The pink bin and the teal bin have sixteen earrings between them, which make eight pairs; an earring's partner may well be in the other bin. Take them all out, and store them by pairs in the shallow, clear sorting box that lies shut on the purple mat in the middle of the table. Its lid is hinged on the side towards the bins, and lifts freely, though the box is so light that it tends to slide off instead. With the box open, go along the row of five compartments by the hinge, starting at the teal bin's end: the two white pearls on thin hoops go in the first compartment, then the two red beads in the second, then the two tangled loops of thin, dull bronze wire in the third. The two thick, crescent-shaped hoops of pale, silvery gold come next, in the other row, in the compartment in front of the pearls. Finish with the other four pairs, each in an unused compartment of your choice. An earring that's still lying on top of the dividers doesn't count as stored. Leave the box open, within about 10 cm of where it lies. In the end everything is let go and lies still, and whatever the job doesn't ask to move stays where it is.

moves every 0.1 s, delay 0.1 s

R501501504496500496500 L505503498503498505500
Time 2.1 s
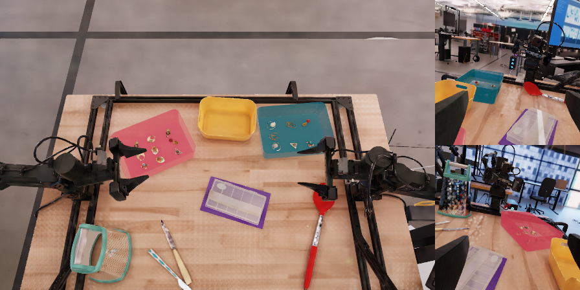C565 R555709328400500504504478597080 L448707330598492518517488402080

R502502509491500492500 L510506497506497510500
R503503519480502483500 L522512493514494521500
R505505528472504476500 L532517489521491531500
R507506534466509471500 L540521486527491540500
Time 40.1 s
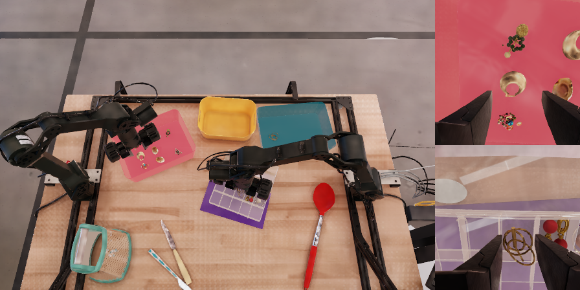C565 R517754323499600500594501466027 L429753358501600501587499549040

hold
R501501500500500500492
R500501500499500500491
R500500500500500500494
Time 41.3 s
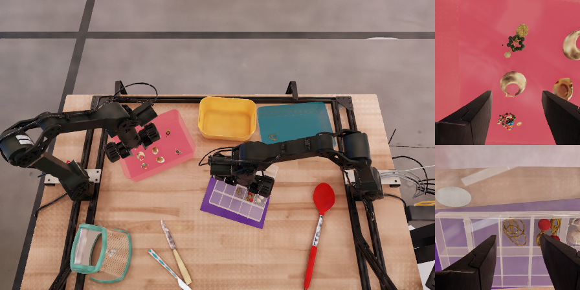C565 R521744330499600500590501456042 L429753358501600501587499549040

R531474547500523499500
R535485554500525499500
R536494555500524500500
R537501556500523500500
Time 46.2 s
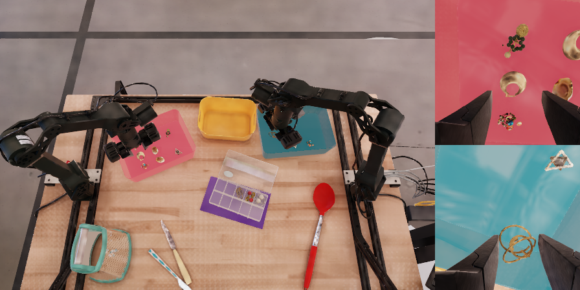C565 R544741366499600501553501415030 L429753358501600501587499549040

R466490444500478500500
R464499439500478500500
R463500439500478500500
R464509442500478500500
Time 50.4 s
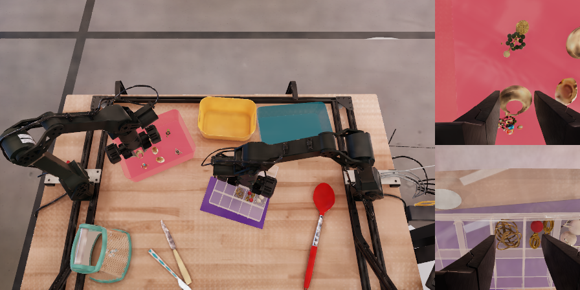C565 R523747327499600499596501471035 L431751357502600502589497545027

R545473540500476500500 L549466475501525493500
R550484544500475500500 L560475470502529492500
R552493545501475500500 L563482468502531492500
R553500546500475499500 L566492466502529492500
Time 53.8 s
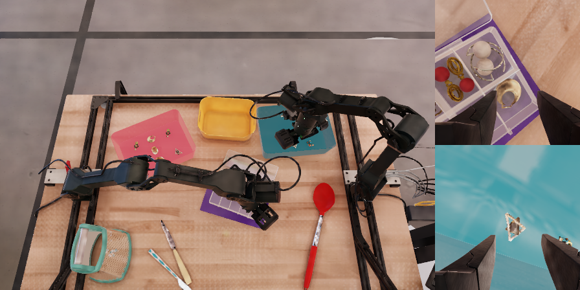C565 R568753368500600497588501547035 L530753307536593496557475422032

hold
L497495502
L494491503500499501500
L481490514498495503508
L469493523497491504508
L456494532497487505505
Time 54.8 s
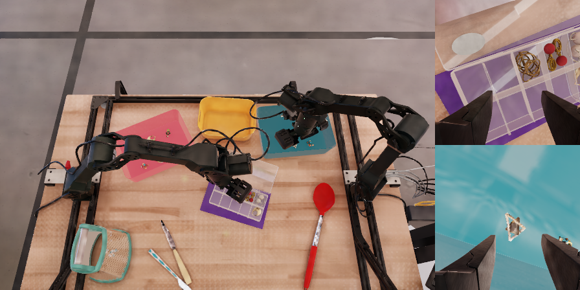C565 R568753368500600497588501547035 L502745328526597500578479442039

L444491540498484507500
L443492540498484507500
L443494541499482506500
L443498541499481506500
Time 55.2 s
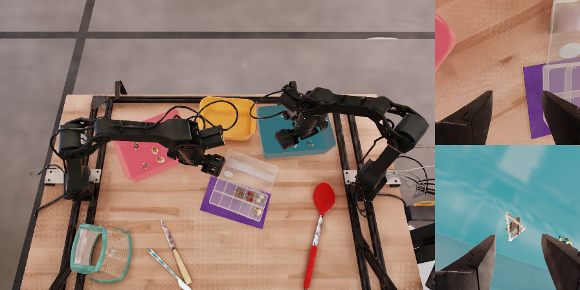C565 R568753368500600497588501547035 L479741344517599502591485462039

L443501541499480507500
L444507541500480507500
L445513540501481507500
L447518538501483506500
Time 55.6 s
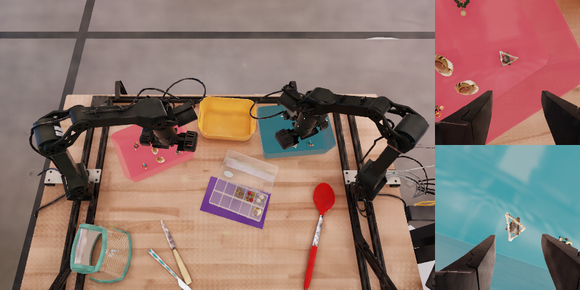C565 R568753368500600497588501547035 L456744361506600505599494489039

L450519537502484505500
L459517530502487504500
L467514524501490503500
L482512513500495502500
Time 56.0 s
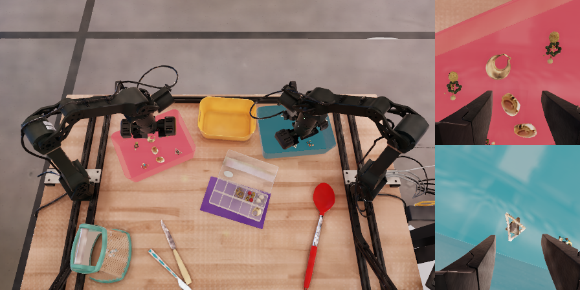C565 R568753368500600497588501547035 L439750373499600507600500508039

L492512506
L499507501
L499503501
hold
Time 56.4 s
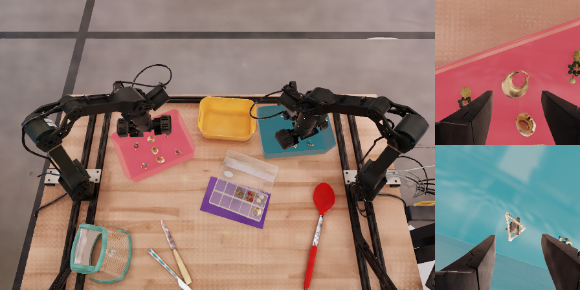C565 R568753368500600497588501547035 L437753374498600507600501509039

hold
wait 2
L501505500
L501511499
L500516500
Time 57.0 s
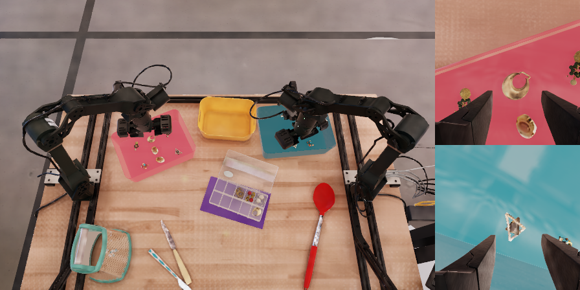C565 R568753368500600497588501547035 L437755375498600507600501509039

L500518500
L500514500
L500511500
L500505500500499500483
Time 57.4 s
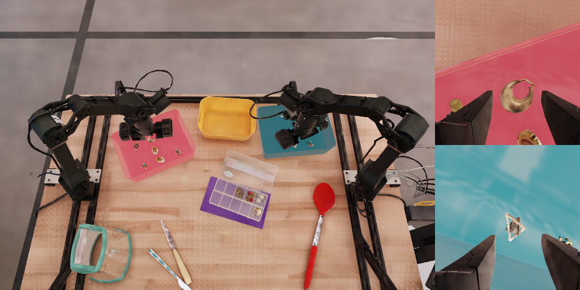C565 R568753368500600497588501547035 L437761374498600507600501509039

L501502500501499500483
L500501500500500500489
L499500500500500500495
L499500500500500500495
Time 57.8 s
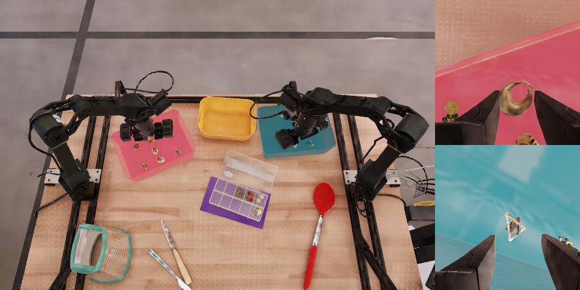C565 R568753368500600497588501547035 L437761375499600508600500510027

L499501500500500500495
L500500500500500500505
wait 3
L500492500
L501484499
L514475490500502498500
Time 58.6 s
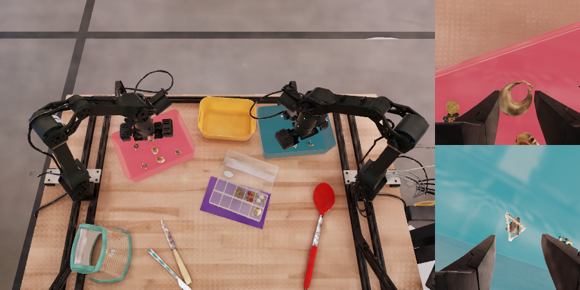C565 R568753368500600497588501547035 L437759374498600508600501510027

L525470481499504496500
L540467470498506494500
L548466463498508493500
L554469459498509493500
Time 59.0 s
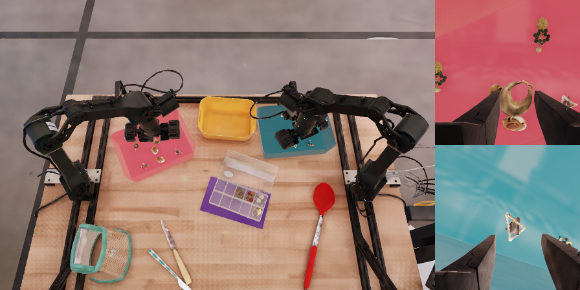C565 R568753368500600497588501547035 L451747364505600506600495501027

L555473459498509492500
L556484457498509492500
L558493456498509492500
L559501455499509492500
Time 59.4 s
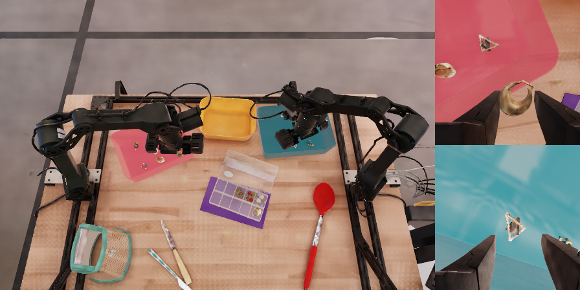C565 R568753368500600497588501547035 L474740347515599503598485489027

L559503456499508493500
L559505455499507493500
L558506456499507493500
L558507456500507493500
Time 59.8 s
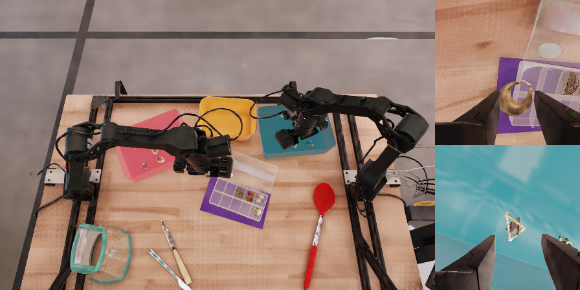C565 R568753368500600497588501547035 L497743330524597500595476479027

L558506456500507493500
L557505457500506494500
L555504459500506494500
L544504466500505495500
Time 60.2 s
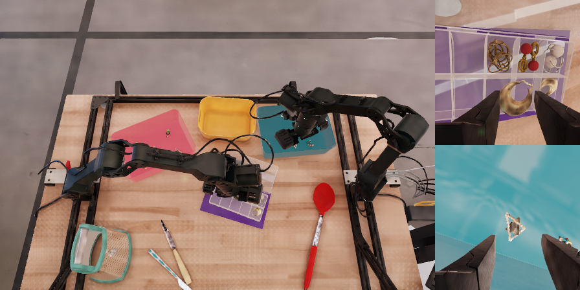C565 R568753368500600497588501547035 L520747313532595497590469470027

L535504474500504495500
L520506484500502497500
L510509492
L504506498
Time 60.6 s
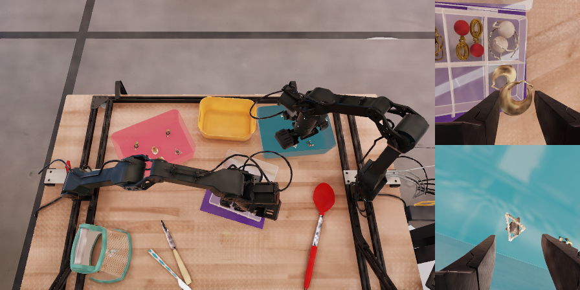C565 R568753368500600497588501547035 L529750306535594497588466467027

L501502499
L500498499
L501498499
L501498499
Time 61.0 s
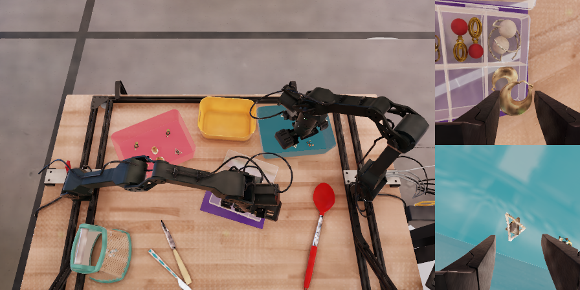C565 R568753368500600497588501547035 L529751306535594497588466467027

L501498499
hold
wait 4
L499505499
L499510498
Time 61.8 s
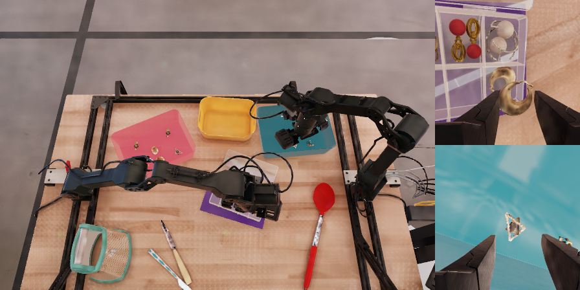C565 R568753368500600497588501547035 L529751306536593497588465467027

L499508499499500500514
L499504500499500500505
hold
hold
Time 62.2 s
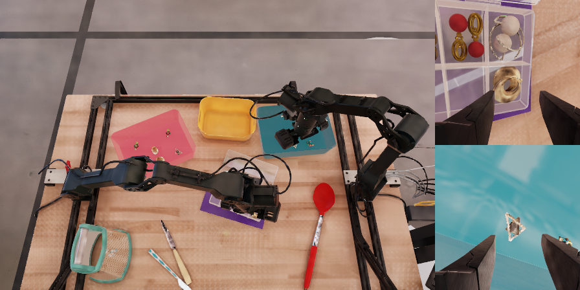C565 R568753368500600497588501547035 L529753305536593496588465467033

hold
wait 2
L498495502501501501500
L495491504501503501500
L484490514504511501500
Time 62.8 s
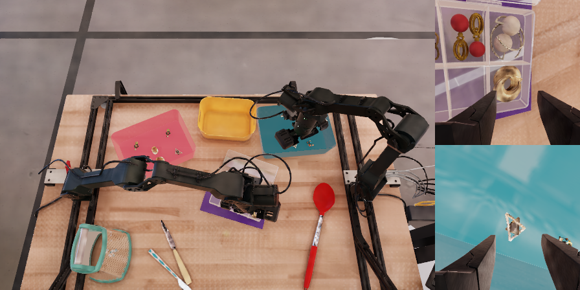C565 R568753368500600497588501547035 L528752306535594496588466466032

L472493523507519502500
L459493535510527503500
L451490541511531503500
L448490544512534504500
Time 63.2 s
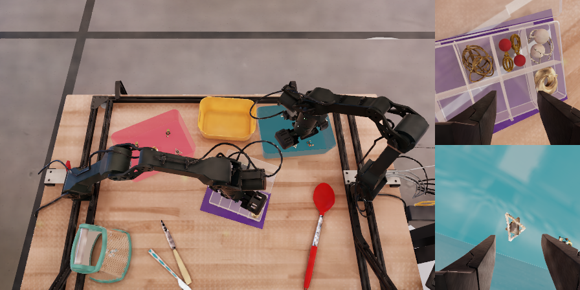C565 R568753368500600497588501547035 L513748318530595496572475435032

L448490544511535504500
L448490543510535504500
L447490543510535504500
L447492543509537505500
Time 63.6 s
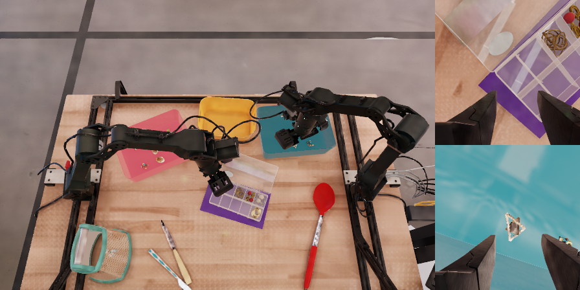C565 R568753368500600497588501547035 L492743336522598496533489406032

L447493543509538505500
L449496542508540505500
L451499540507541505500
L460506533505536505500
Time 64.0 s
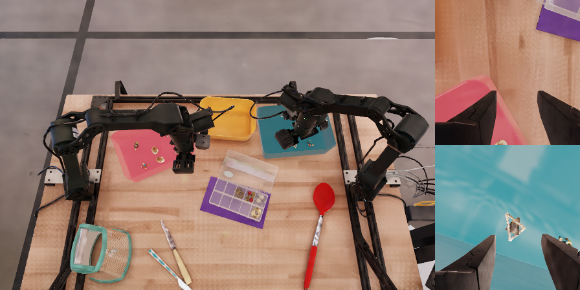C565 R568753368500600497588501547035 L471740352513599496479498402032

L469513527505532504500
L481525517503522503500
L489534510502514502500
L496528504501506501500
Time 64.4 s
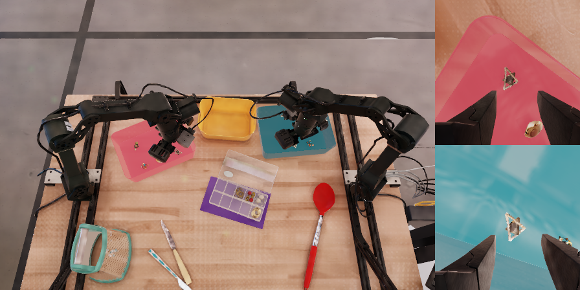C565 R568753368500600497588501547035 L462749360507600496448500415032

L499519502
L501508501
L499504499
hold
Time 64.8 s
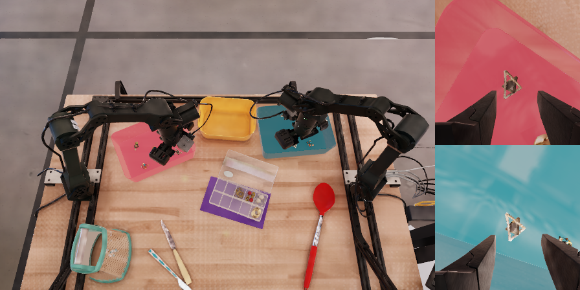C565 R568753368500600497588501547035 L462754360506600496446500416032

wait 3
L501505501
L501510502
L501515502
L500517501
